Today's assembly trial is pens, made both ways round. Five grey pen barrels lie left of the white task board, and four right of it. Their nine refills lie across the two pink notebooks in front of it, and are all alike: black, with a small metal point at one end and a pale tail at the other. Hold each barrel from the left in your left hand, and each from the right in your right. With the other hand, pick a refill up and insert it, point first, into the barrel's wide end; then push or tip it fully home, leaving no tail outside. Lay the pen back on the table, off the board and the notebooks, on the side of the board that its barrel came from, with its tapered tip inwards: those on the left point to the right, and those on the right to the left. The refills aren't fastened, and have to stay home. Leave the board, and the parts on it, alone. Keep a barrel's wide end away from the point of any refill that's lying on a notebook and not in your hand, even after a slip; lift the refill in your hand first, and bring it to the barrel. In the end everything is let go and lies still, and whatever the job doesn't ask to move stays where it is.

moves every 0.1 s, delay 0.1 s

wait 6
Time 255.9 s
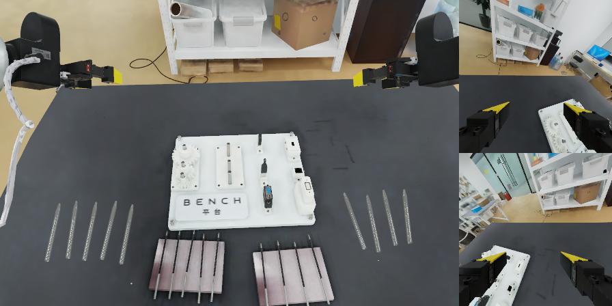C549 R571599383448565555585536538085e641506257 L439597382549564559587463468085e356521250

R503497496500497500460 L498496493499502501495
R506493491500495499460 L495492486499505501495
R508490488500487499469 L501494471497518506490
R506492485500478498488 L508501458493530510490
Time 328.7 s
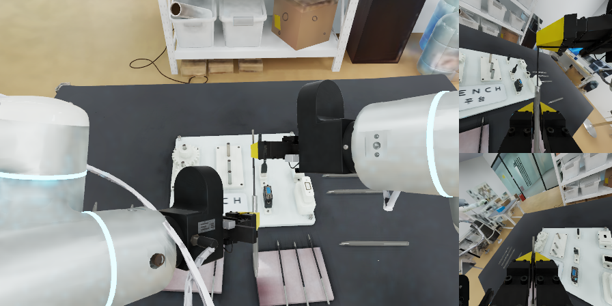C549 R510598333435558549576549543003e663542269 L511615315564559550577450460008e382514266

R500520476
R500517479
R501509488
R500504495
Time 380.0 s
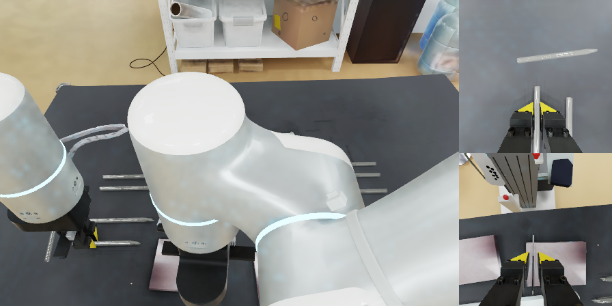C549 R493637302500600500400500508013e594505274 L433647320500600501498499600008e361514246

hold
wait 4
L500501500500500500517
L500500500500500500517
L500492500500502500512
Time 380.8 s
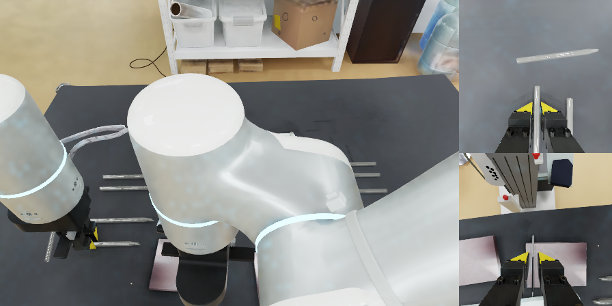C549 R493637301500600500400500508013e594506274 L433647320500600501498499600022e361513246

L499483500500504500500
L498473501500521499500
L497467502501537499500
L493475503501543499500
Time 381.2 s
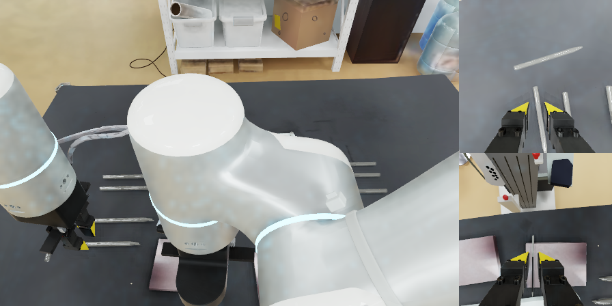C549 R493637301500600500400500508013e594506274 L432640319500600499530501595023e360512241

L491485502501548500500
L490494501500548500500
L491497501500548500500
L491498501500549499500
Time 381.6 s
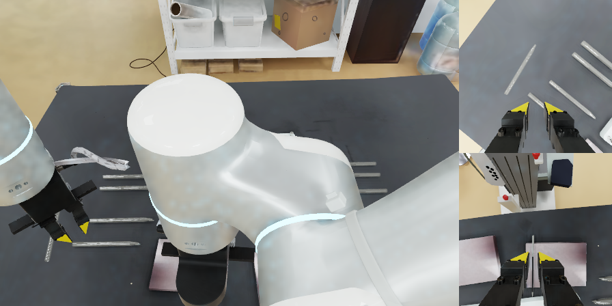C549 R493637301500600500400500508013e594506274 L428637320500600500588500548023e357510235

L491498502500549499500
L490498502500548500500
L491498502501548500500
L491497503501549500500
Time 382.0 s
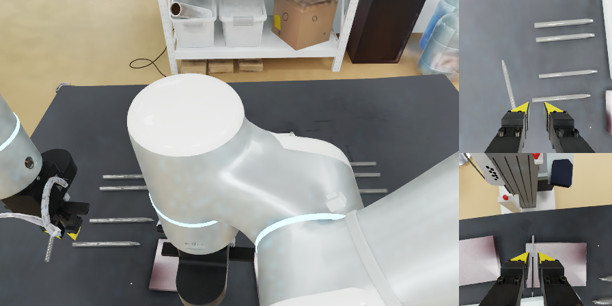C549 R493637301500600500400500508013e594506274 L425637320500600500596500473023e356511234

L490498503500549500500
L490498504500548500500
L491498503500549500500
L492498502500549500500
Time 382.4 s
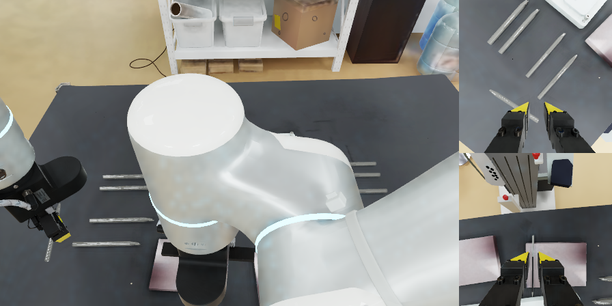C549 R493637301500600500400500508013e594506274 L421637320500600499550499413023e355512234

L493499503501549499500
L493499503501550499500
L492499502500549500500
L493498502500549500500
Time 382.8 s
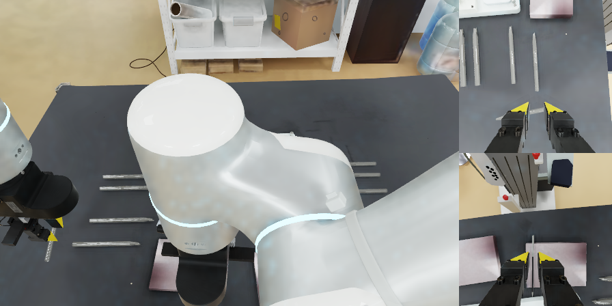C549 R493637301500600500400500508013e594506274 L417637320500600499476499403023e354513234

L493498502501549500500
L493500501501549500500
L493500500500549500500
L494502500500543500500
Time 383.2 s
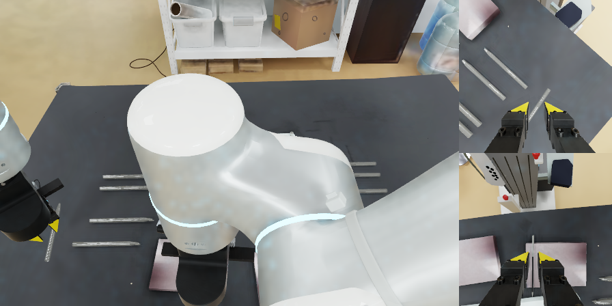C549 R493637301500600500400500508013e594506274 L414637321500600500415500447023e353514234

L495504501500537500500
L496507499500524500500
L499508499500513500500
L501506499500506500500
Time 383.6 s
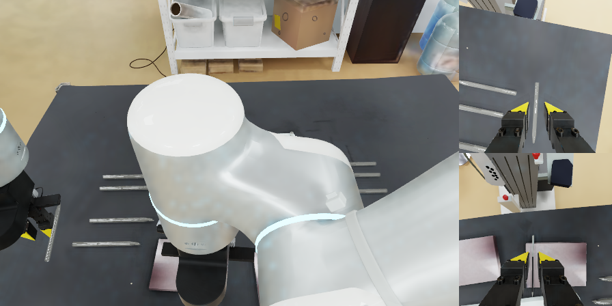C549 R493637301500600500400500508013e594506274 L412639321499600500401499483023e352515234

L502502499
hold
hold
hold
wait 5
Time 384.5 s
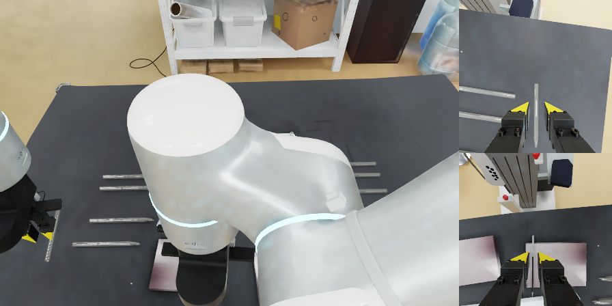C549 R493637301500600500400500508013e594506275 L412640321500600500401500485023e352515235

R501506500 L500506500
R502512501 L500512500
R504519501 L500518498
R504522501 L500522498
R504518500 L499518498
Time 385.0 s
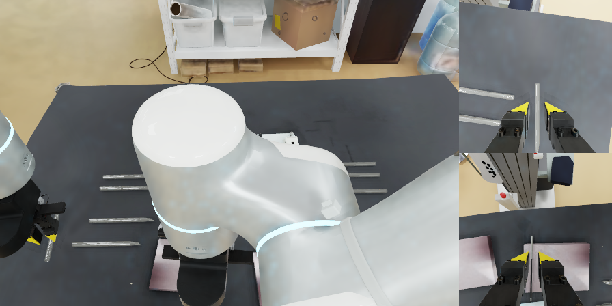C549 R493642302499600500400499507013e593507276 L413645321500600501401500485023e352517237

R504512499 L499512498
R502506500 L499505499
R501502500 L499503500
L499502500
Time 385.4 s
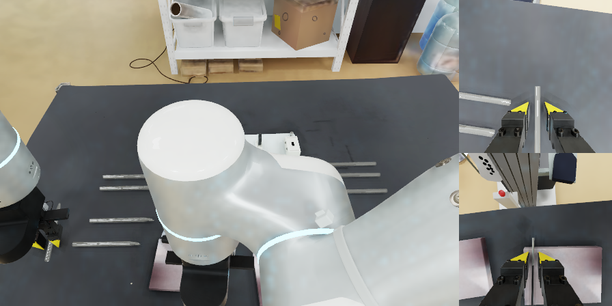C549 R493645301500600500400500507013e591508277 L413647321500600500401500485023e351518239

L499502500
L498502500
L498502500
hold
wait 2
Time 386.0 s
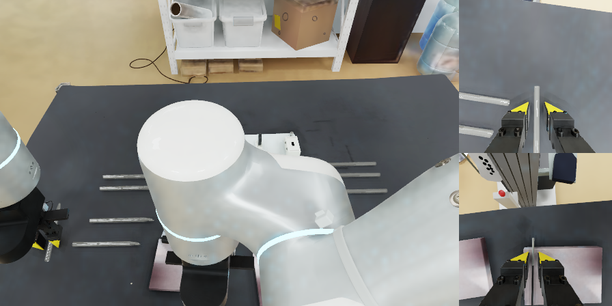C549 R493645301500600500400500507013e591508277 L412648321500600500401500485023e351519239

hold
R501501501500501500495 L500500500500499500478
R501501501500501500495 L500500500500499500478
R501501500500500499494 L500500500500500500490
R501501500500500499495 L500500500500500500494
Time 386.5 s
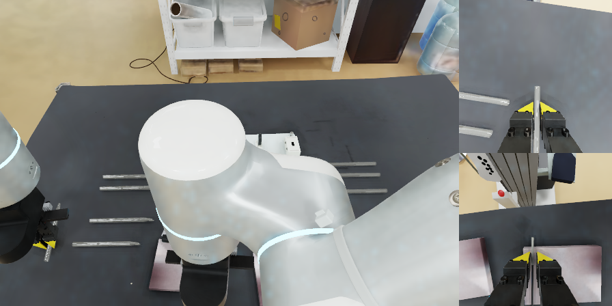C549 R493645302500600500400500508006e591508277 L412648321500600500401500484008e351519239

R501501500500500500495 L500500500500500500494
L500500500500500500494
hold
hold
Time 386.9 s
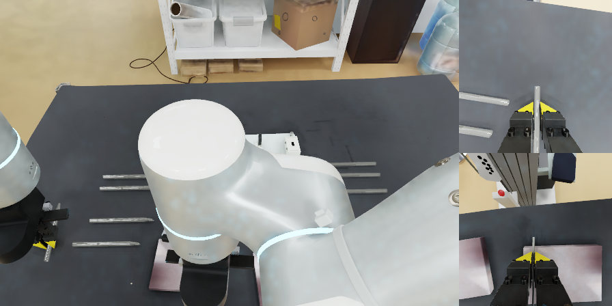C549 R493645302500600500400500508002e591508277 L412648321500600500401500484008e351518239

R501494499500501499505 L501493500500499500494
R501488499 L502485500500497500494
R500473503497513498500 L511471500498482499494
R498459507494524497500 L521461500497468499494
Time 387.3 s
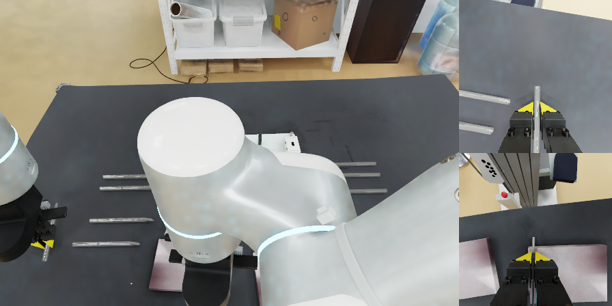C549 R497643301505600496402505517003e592507276 L413644319500600497404499471008e352517238

R493453514491535498500 L530464503497458499494
R492456517489543499500 L534472504496451498494
R494465520487546501500 L535482501495450496494
R497470521487547502500 L535488499495450495494
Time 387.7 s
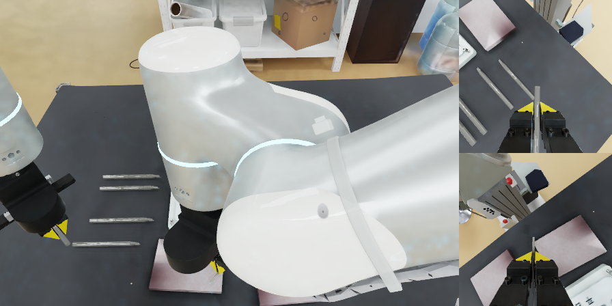C549 R497629303501597476428517567003e596505273 L426633320507599493448498415008e354514237

R502476523486547505500 L535492497496450493494
R505478523486547508500 L537493495496450493494
R508479524488548511500 L539494491496451492494
R510479522489548512500 L542492492498451490494
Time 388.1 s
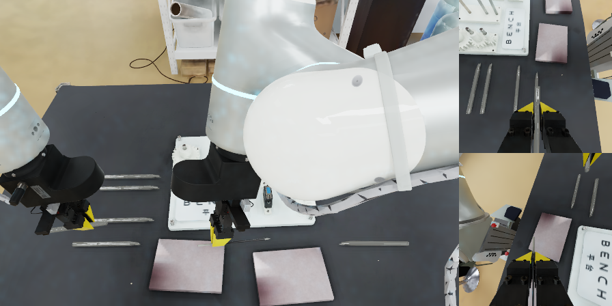C549 R496620312470589467486530594002e606505272 L441629321522598500523495403008e355513237

R514479519491546514500 L547491489499453488494
R515478519494545515500 L551491486499455487494
R518476519498545515500 L558490485501459485494
R518474519500544514500 L565490485503464483494
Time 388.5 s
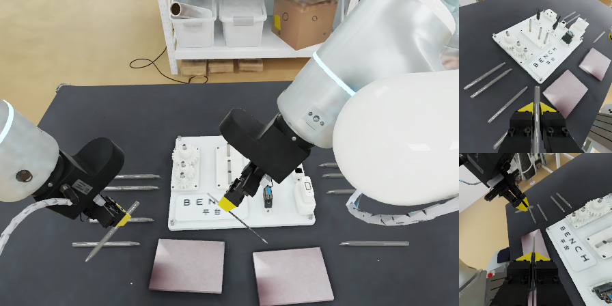C549 R500610324435576494542543580002e617501265 L460624321534591522581484443008e358512239

R518470520503540513500 L571490484505474481494
R517466524506537511500 L575489485508482480494
R516464526506527507500 L575489488510493479494
R513464526506518503500 L574488493512502481494
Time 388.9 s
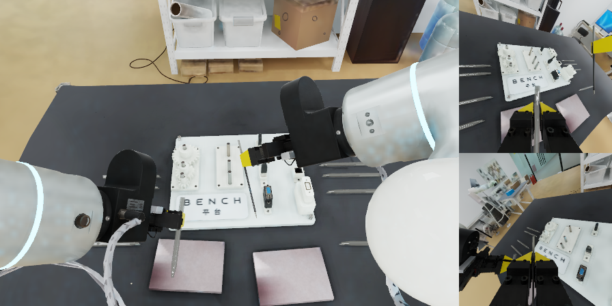C549 R507597334430563534570550551003e614494255 L488618316550574544586460469008e368512252

R510470526505513502500 L562492499510504486494
R506479521505509501500 L557488502511506490494
R500494509503505501500 L544486503508504494494
R496505500 L535486500505504496494
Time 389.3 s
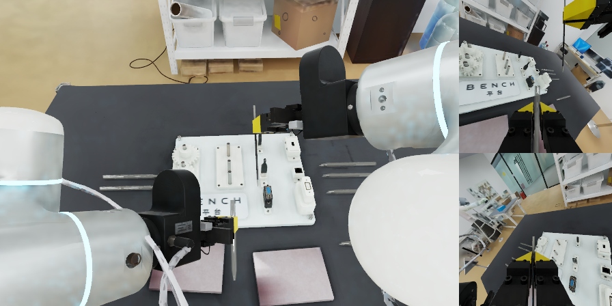C549 R511589343435559548576549543003e606489250 L507616315562561550578451462008e381512264

R495506496 L517493499502502498494
R497503497 L507497499
R498500498 L502498500
R498499498
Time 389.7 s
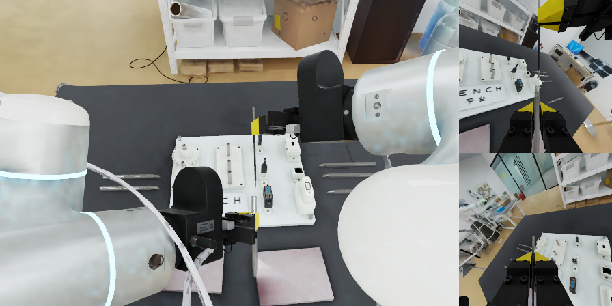C549 R510591342435559548576549543003e604489251 L511615315564559550577451460008e383513266

R498499499
R498499499
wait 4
R500502497
R500504493
R500507492
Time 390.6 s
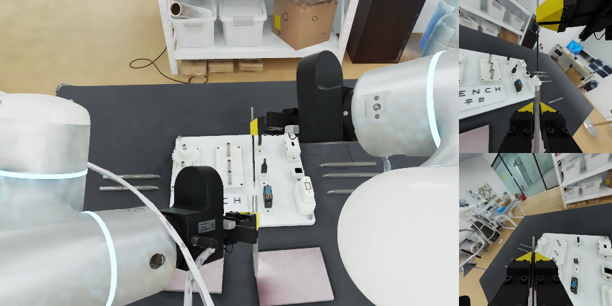C549 R510590341434558548575549543003e604490251 L511615315564559550577451460008e383513266

R500507492
R500506494
R500505495
R500504496
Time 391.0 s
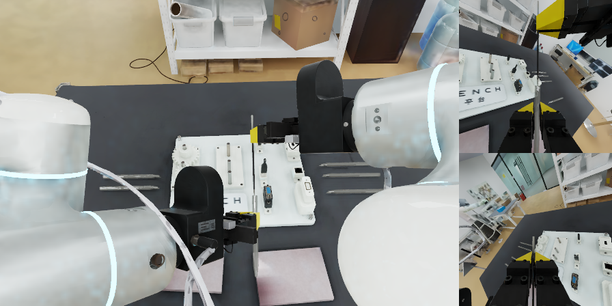C549 R510592339434558548575549543003e604490252 L511615315564559550577451460008e383513266

R500504496
R500505496
R501506495
R501505496
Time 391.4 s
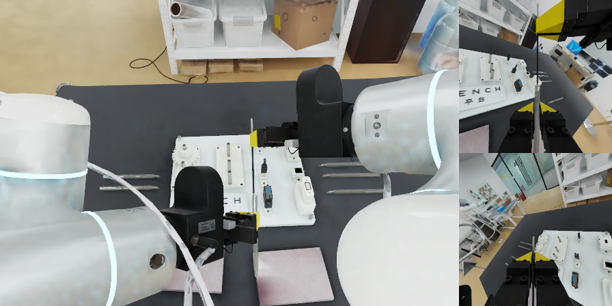C549 R510593338434558548575549543003e604490252 L511615315564559550577451460008e383513266

R501505497
R501504497
R501504497
R501504498
R501504498
R500504498
R500504498
R500503498
R501503498
R501503498
R500503498
R500503498
R500503498
R500502500
R500500501
R500497505
R501494508
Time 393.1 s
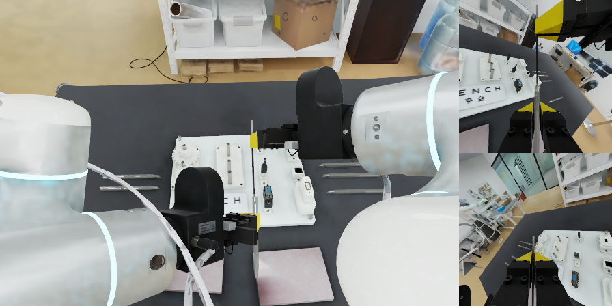C549 R510593338434559547575549543002e604490252 L511615315564559550577451459008e383513266

R501493508
R501493507
R500493505 L500502496
R500494504 L500502496
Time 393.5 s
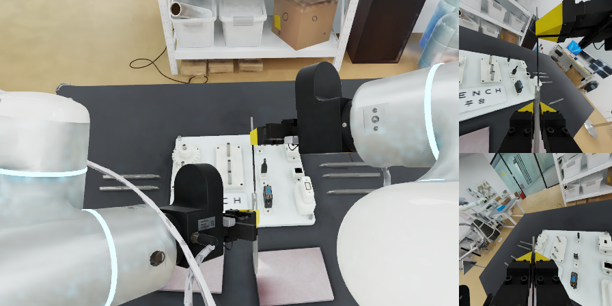C549 R510593339435559547576549543003e604490252 L511614316564558550577451460008e383513266

R500495503 L500502497
R500495503
R500495503
R500497502
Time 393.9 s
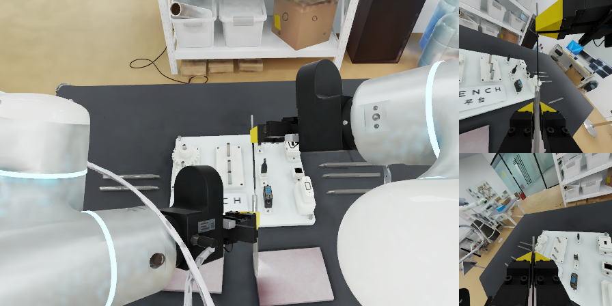C549 R510592340435559547576549543003e604490251 L511615315564559550577451460008e383513266

R500498501
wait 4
R500503499
R500505497
R499506496
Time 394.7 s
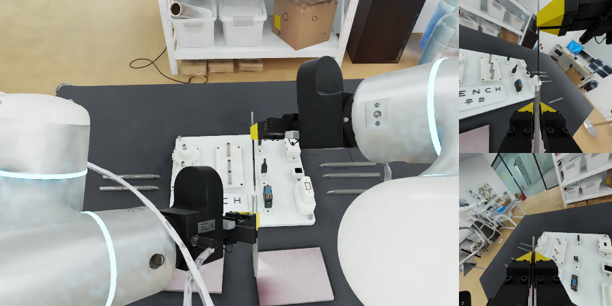C549 R510591340434558548575549543003e604490252 L511615315564559550577451460008e383513266

R499507495
R500506495
R500506495
R500507494
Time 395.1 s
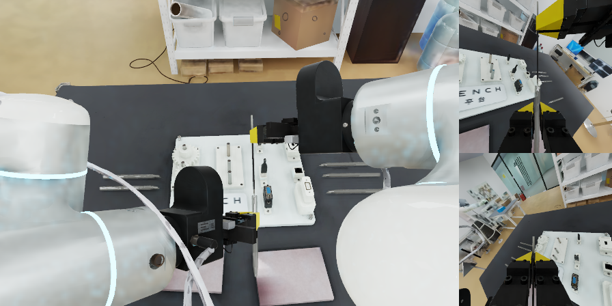C549 R510592339434558548575549543003e604490252 L511615315564559550577451460008e383513266

R500508493
R500507495
R500505497
R500503498
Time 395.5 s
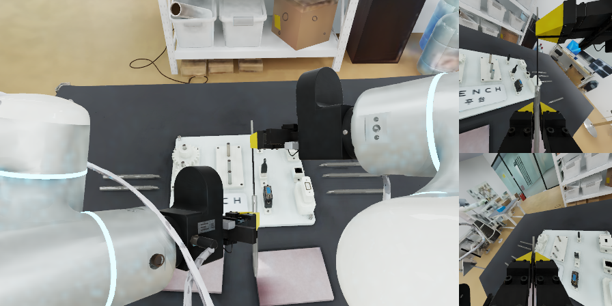C549 R510594338434558548575549543003e603490253 L511615315564559550577451460008e383513266

R500503498
R500503498
R500502499
hold
hold
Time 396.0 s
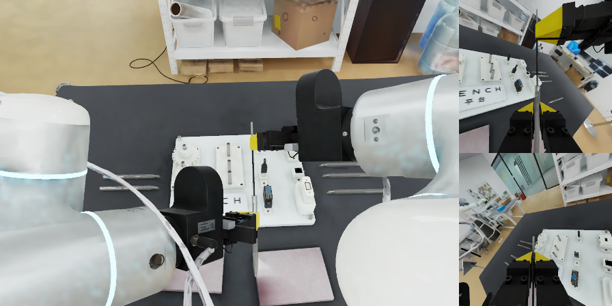C549 R510594338434558548575549543003e603490253 L511615315564559550577451460008e383513266

hold
R501506493
R501512486
R500520477
R499523473
R499523474
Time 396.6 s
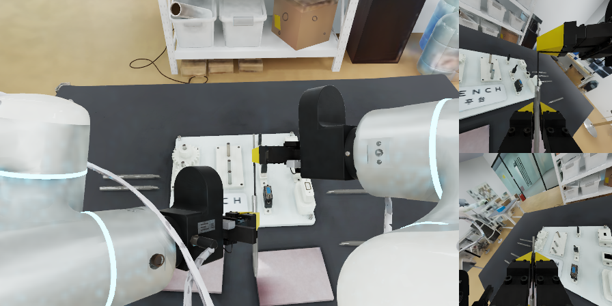C549 R511599331435558549576549543003e601492256 L511615315564559550577451460008e383513266

R499520477499500500500
R499512487
R498507493
hold
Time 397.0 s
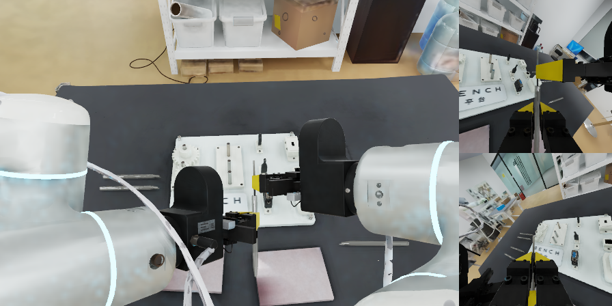C549 R510604326435558549576549543003e599493259 L511615315564559550577451460008e383513266

hold
hold
R500500500500500500528
R500500500500500500528
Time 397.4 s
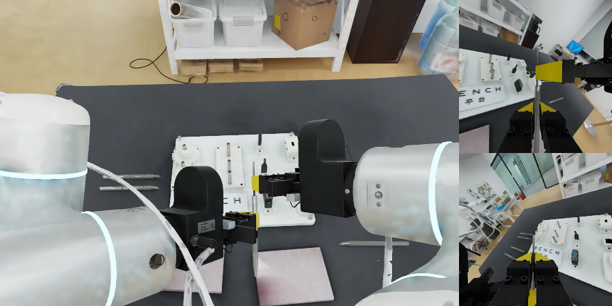C549 R510604326435558548576550543011e599493258 L511615315564559550577451460008e383513266

R506495498500500499518
R513490495
R531484507501501499500 L492500500499498500494
R546482520501502498500 L483501500498497501494
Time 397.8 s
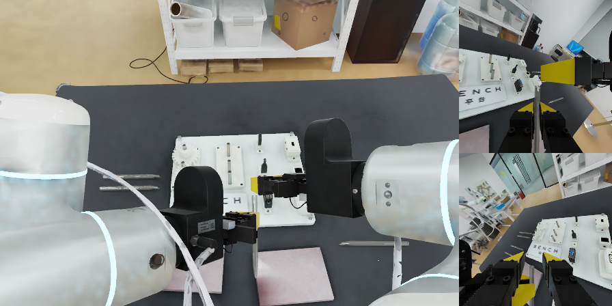C549 R515602324435560547576548543029e605491254 L511615315564559550577451460008e381512264

R558483538501505498500 L464505500491486503494
R561485548501506498500 L448510501484476505494
R563488553501507497500 L442512496478469506494
R564488555501507497500 L442514496474464505494
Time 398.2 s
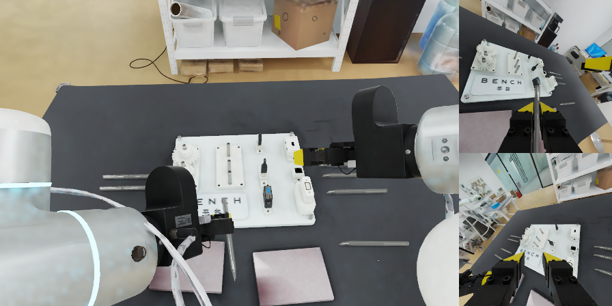C549 R535599339440563550580544541029e619490247 L494618316544573552587451496008e376508255

R563488554501506497500 L443514494474463503494
R564488554501507498500 L443513495475463502494
R557489549501506498500 L442514497477463501494
R551491543501505498500e509502499 L442513499479463501494
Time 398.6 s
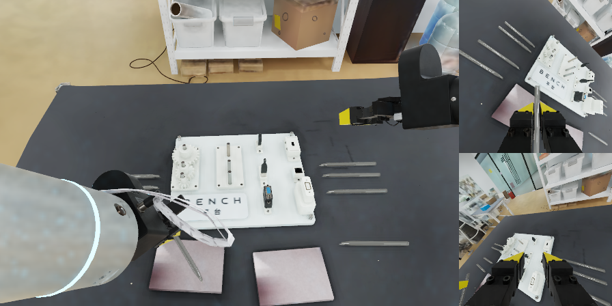C549 R557596358446566553584540537029e626491245 L472625313516592537573464558008e370505243

R537494530500504498500e504501500 L440514499481462501494
R525492522501504499500 L440513500482462500494
R511496510 L439516501483463500494
R505499504 L437520502484462500494
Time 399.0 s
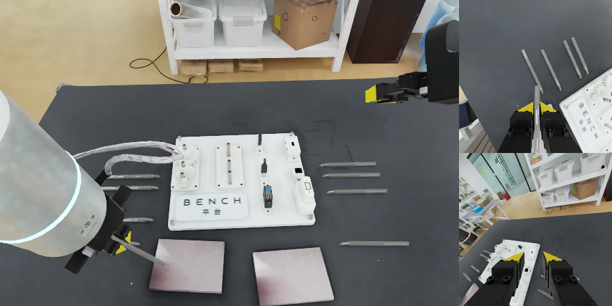C549 R567594366449566555586538534029e628492245 L449631311502599514531486594008e366504237

R502499501 L449530502487471500494
L461538502491479499494
L478536499494488499494
L488529497496495500494
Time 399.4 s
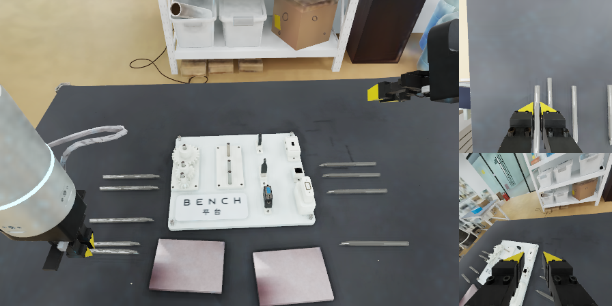C549 R567594366449566555586538533029e629492245 L434643312501600501499499600008e364506239

L496517499
L498510500
L499504501
L498502501
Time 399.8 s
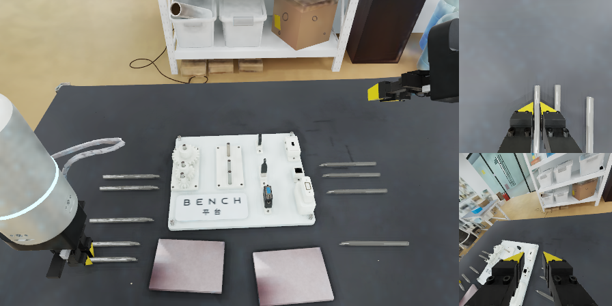C549 R567594366449566555586538533029e629492245 L434647312500600500499500600008e365508242

L498501501
L498501501
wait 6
L500500500500500500517
L500500500500500500517
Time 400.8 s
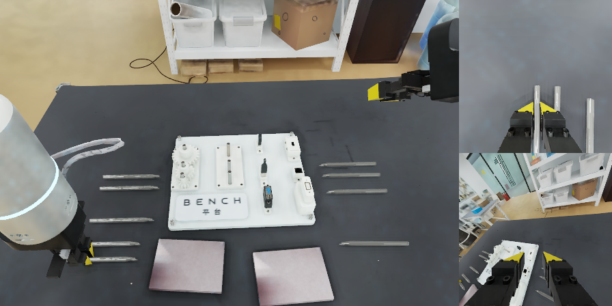C549 R567594366449566555586538534029e629492245 L433648312500600500498500600011e365508242

L500491500500500500512
L499483500
L494461505
L489444509
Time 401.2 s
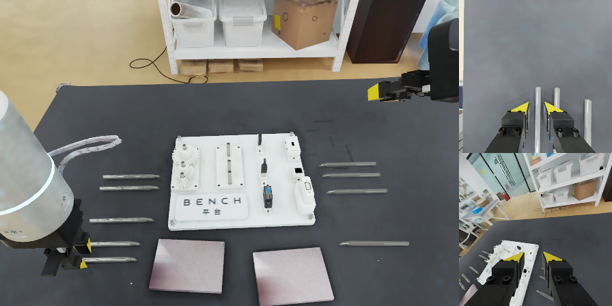C549 R567594366449566555586538534029e629492245 L431643311499600497499503600023e364506237

L483439515503499499500
L480444518504499499500
L483460514
L489473511
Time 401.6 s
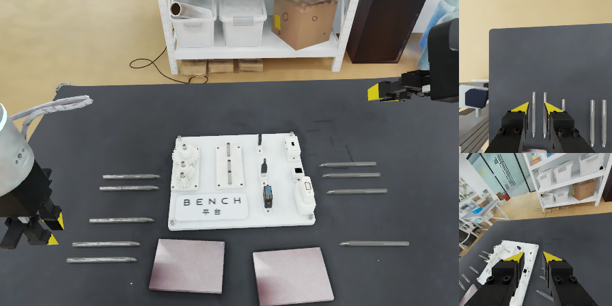C549 R567594366449566555586538534029e629492245 L424623315500600500498500600023e361503224

L496487505
L500493502
L502497500
L503497500
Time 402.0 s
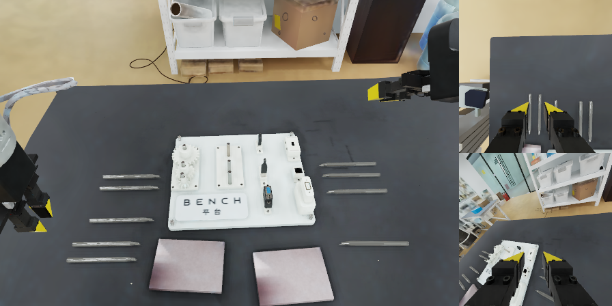C549 R567594366449566555586538534029e629492245 L422621317500600500498500600023e360503220

L503497500
L503497500
L502498500
hold
hold
